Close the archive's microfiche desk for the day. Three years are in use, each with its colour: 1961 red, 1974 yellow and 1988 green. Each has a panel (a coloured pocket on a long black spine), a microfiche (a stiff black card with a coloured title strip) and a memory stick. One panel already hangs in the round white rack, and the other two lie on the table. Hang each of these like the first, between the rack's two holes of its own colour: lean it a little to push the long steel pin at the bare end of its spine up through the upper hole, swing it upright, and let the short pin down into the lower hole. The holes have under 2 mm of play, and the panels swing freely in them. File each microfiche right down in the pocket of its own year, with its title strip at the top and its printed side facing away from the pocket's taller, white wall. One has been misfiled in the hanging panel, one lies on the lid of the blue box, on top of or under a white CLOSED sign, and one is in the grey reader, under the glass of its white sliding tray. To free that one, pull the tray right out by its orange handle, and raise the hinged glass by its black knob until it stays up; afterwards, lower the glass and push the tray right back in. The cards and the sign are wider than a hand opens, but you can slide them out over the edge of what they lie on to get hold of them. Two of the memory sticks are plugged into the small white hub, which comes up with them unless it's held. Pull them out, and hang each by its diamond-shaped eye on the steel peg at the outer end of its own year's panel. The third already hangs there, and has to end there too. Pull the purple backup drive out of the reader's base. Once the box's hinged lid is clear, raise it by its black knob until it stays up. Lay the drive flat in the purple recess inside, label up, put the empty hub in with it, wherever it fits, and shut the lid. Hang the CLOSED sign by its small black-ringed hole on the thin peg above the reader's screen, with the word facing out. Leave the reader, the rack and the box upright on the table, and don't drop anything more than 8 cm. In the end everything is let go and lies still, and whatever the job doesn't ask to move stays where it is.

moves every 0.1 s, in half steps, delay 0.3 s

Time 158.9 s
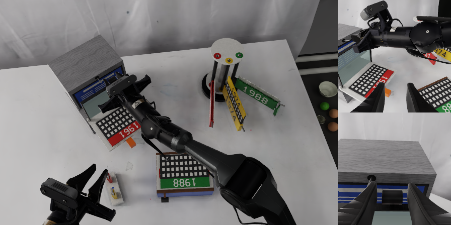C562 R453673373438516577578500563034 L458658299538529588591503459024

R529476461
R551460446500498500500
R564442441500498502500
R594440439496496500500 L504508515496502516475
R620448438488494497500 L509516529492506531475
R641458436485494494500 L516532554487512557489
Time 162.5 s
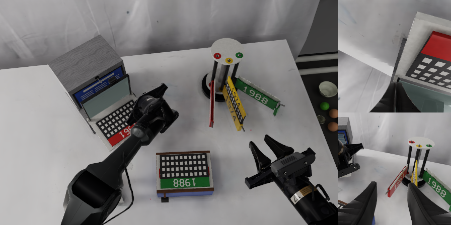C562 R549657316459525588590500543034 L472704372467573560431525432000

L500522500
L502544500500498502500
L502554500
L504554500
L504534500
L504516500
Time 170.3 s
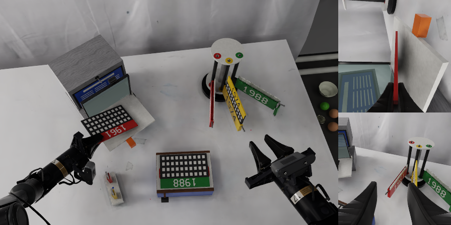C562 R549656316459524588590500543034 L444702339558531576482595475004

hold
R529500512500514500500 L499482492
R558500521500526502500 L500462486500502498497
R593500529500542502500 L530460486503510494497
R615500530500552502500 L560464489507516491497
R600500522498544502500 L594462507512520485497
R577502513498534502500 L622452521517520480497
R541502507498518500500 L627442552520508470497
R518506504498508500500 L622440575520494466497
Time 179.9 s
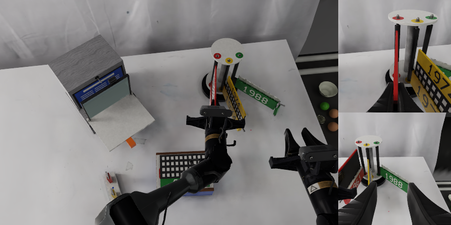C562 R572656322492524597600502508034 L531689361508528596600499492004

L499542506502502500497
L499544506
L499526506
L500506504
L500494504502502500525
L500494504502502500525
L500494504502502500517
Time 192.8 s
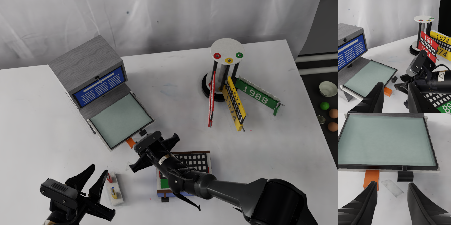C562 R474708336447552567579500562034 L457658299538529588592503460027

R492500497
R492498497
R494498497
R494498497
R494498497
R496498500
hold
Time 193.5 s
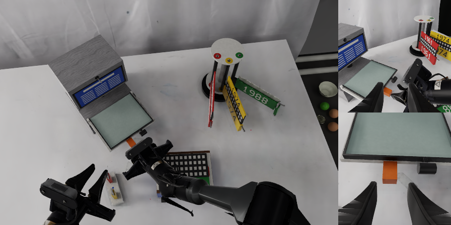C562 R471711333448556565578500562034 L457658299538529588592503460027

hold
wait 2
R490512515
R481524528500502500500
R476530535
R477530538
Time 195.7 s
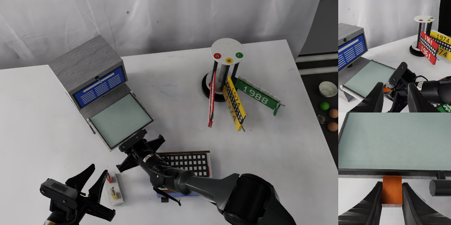C562 R464717340448556564578501562020 L457658299538529588592503460027

R467498542507500505490
R452496561509500507490
R446494566511498507490
R446494566511498509490
R448494564511500509490
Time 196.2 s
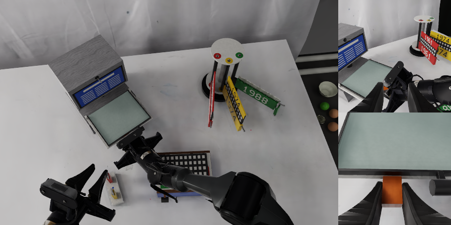C562 R461717344448554566579501562020 L457658299538529588592503460027

R450494562511500509490
R450494560511498507490
R457494555509500507490
R460494548507500507490
R476496529
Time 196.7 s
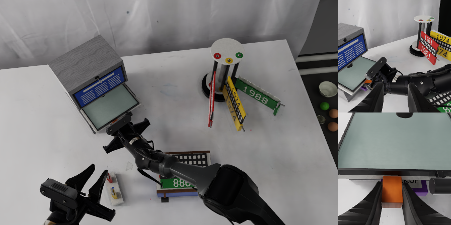C562 R450717358445546570579501562020 L457658299538529588592503460027

R488496515
R495496505
R495498505
R496496503
R496496503
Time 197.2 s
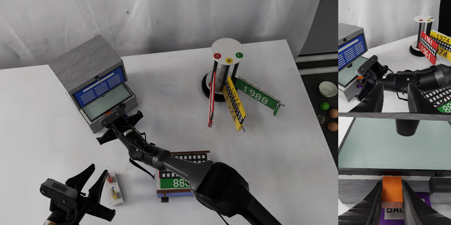C562 R445717365444542571579501562020 L457658299538529588592503460027

R495496505
R496496503
R496496503
R496496503
R496496503
R496496503
R496496503
R496498503500498500514
R496496503500498500513
R498498504500498500508
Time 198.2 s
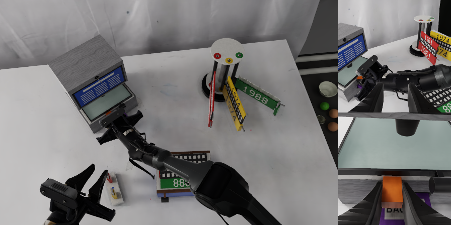C562 R445717365444542571579501562020 L457658299538529588592503460027

hold
hold
hold
hold
hold
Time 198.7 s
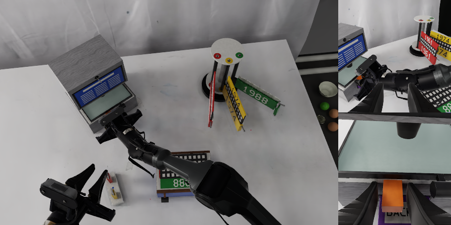C562 R444716365443541571578500562032 L457658299538529588592503460027

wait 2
R514482482
R528466465
R546446467498500504500
R553428476495500505500
R578430518487500510500
R604438555476502511500
R628450574469504510500
R638454575467506508500
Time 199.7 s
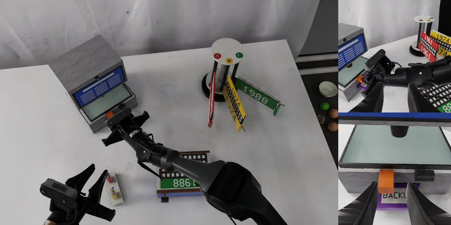C562 R452709360442544569578504563032 L457658299538529588592503460027

R638454559469508506468
R637454547469510502468
R641458535472514499483
R645462532472518497500
R644464526474520495500
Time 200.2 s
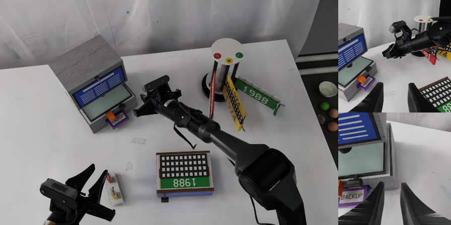C562 R476699374441552562579521557017 L457658299538529588592503460027

R642466521474522495500
R643464517477526493500
R645462516479530493500
R644466511481534494500
R640474507483534494500
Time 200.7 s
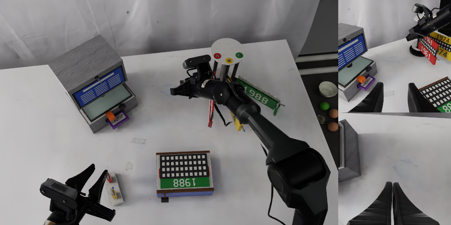C562 R509691382452567557587529539000 L457658299538529588592503460027

R636484504481536494500
R637492502481536492500
R637502499479540491500
R639512497477542491500
R640520493477544491500
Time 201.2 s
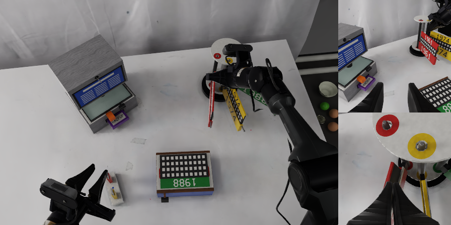C562 R539687384469577555595529513000 L457658299538529588592503460027

R640528491477546491500
R640540489475548491500
R641544487475548491500
R618548488479542491500
R598550490485536492500
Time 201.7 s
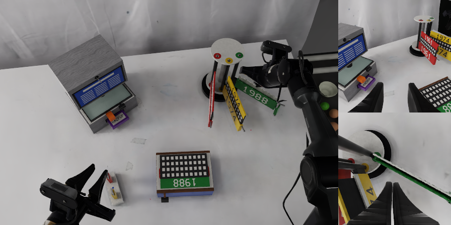C562 R568690382490587548595522479000 L457658299538529588592503460027

R551562498491522495500
R518574504496510498500
R489564495500508500500
R474544483502510500500
R465520472502516500500
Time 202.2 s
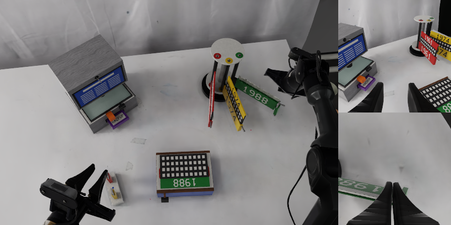C562 R588699380505593537588514454000 L457658299538529588592503460027

R461502469504520498500
R465494472506520499500
R469494476506518499500
R472496482504514498500
R474496485504512500500
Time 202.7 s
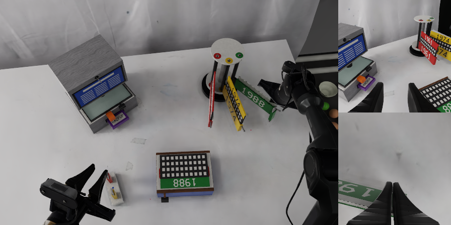C562 R584708374509594534582512444000 L457658299538529588592503460027

R474496485504512500500
R474498485504512500500
R474498485504512498500
R474498485502512498500
R481498492502508498500
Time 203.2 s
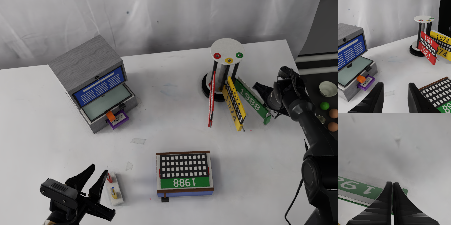C562 R580708369513593533575513436000 L457658299538529588592503460027

R489498495
R495498495
R497498496
R496500498
R496500498
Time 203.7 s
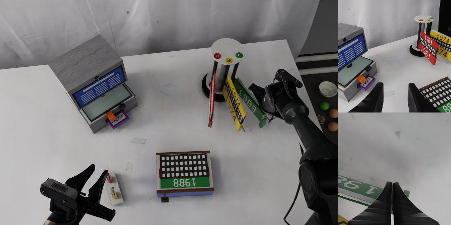C562 R576708367516593533570514430000 L457658299538529588592503460027

R496500498
hold
hold
hold
hold
R508482501
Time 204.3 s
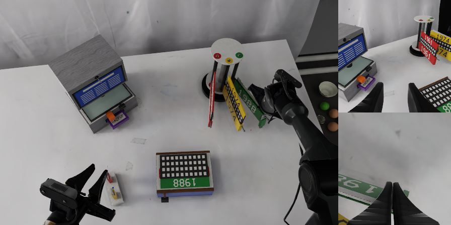C562 R576708367516593534571513430000 L457658299538529588592503460027

R518462500
R502438496504496500500
R485422492506494503500
R436418482510486503500
R394420475512480503500
R365434468509476505500
R363446463509476505500
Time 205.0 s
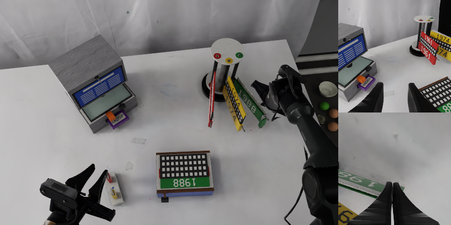C562 R577700365517592534571513431000 L457658299538529588592503460027

R367476454502476504500
R370502446498476502500
R369526438492474499500
R369540432490472497500
R367546432493470495500
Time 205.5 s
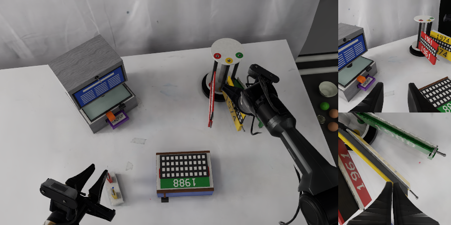C562 R549688357507591541583518446000 L457658299538529588592503460027

R367552432495470495500
R370554430497468496500
R370554428498468498500
R370550426502466498500
R370548422504466500500
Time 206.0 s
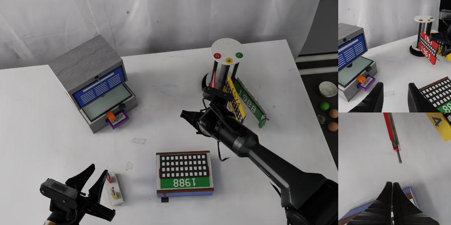C562 R522695342501593538593513465000 L457658299538529588592503460027

R378544423506468503500
R386542424505470505500
R412532441503476504500
R435526458504482502500
R462514481504490502500
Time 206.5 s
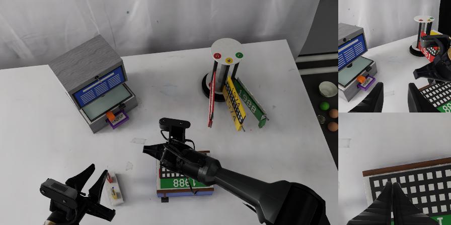C562 R496704324493592538599512488000 L457658299538529588592503460027

R478506497
R485502504
R489502505
R489502505
R489502505
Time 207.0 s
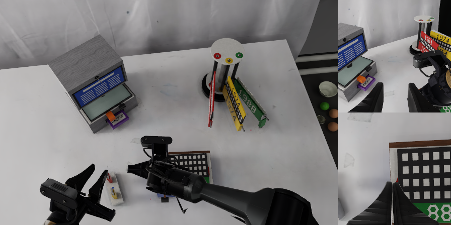C562 R487708317489591539599512498000 L457658299538529588592503460027

R491502505
R494500503
hold
hold
hold
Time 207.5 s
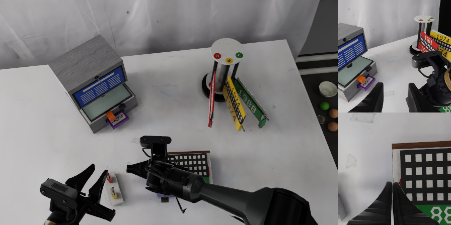C562 R486708317488591539599513499000 L457658299538529588592503460027

hold
R502522502
R502542504
R504548502
R508546501
R508528501
R508514501
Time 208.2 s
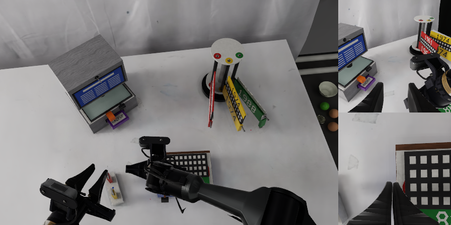C562 R485711317487591540599514499000 L457658299538529588592503460027

R508506501
R508506499
R516506500
R522506501
R524504501
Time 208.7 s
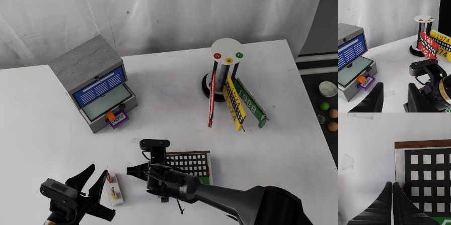C562 R485715318487591540599514500000 L457658299538529588592503460027

R522498503
R524498501
R524498501
R528498501
R530498502
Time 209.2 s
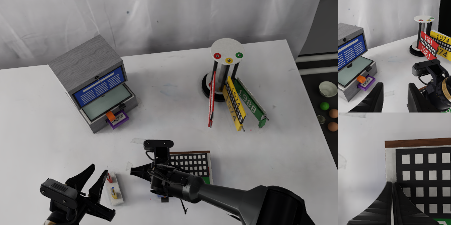C562 R488716318488591539599514499000 L457658299538529588592503460027

R532498502
R532498502
R530498502
R530498502
R530498500
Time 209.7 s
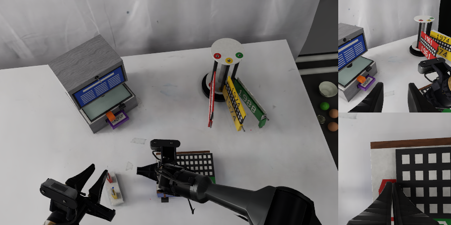C562 R492716318488591539599514498000 L457658299538529588592503460027

R530498500
R530498500
R530498502
R530498502
R530498502
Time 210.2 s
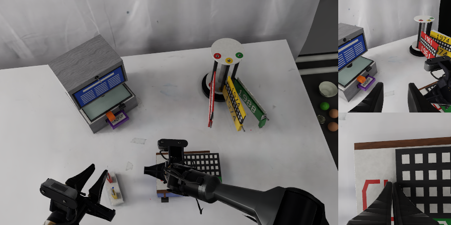C562 R497716318488591539599514498000 L457658299538529588592503460027

R522498501
R514498500
R507474507502500500500
R506452513506500503500
R527446544517500512500
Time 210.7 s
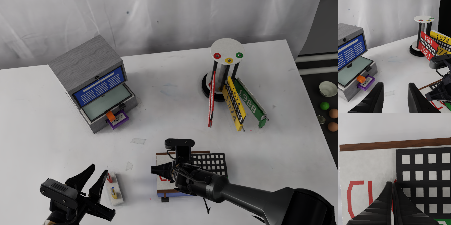C562 R502716318488591539599514498000 L457658299538529588592503460027

R544450572526500521500
R572468591533496530500
R585482595536494537500
R601492577528494548540
R610496558523494557540
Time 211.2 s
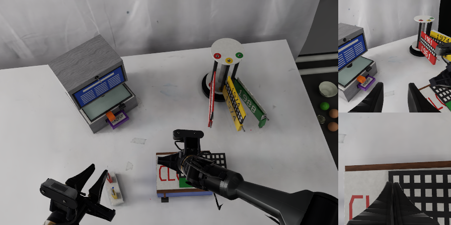C562 R507709326481586548598522500000 L457658299538529588592503460027

R604498521510496564540
R594500489498496568540
R569502450483498574535
R551500428474500579520
R532492419468504579506
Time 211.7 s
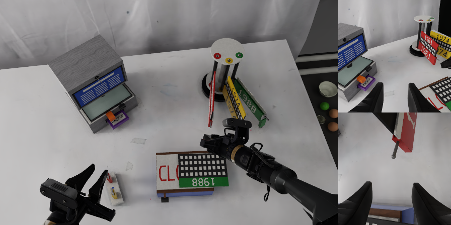C562 R531709340455566560584554505052 L457658299538529588592503460027

R520488420465508576500
R510484437470508561500
R504484454476506547500
R501488476486504529500
R499494490494502515500
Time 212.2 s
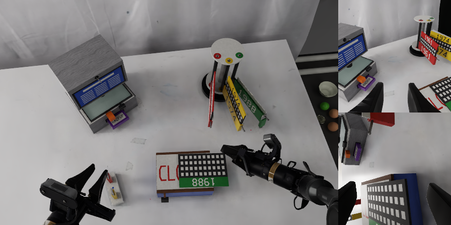C562 R542709326428545553546588488079 L457658299538529588592503460027

R498498496497502506500
hold
hold
hold
hold
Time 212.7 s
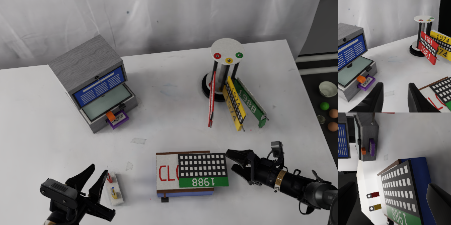C562 R542707322422537551532593481079 L457658299538529588592503460027

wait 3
R487502510500502504500
R474506519
R467508522502502504500
R471508525
R473508527508500501500
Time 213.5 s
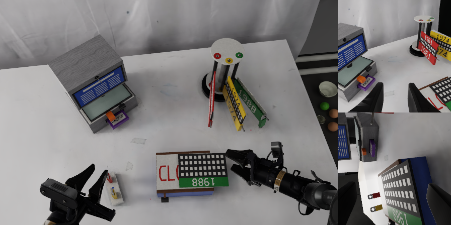C562 R542707322423537551531593480079 L457658299538529588592503460027

R473508527508500501500
R471508527510498503500
R471506527508498503500
R479502520508498501500
R488498515506500499500
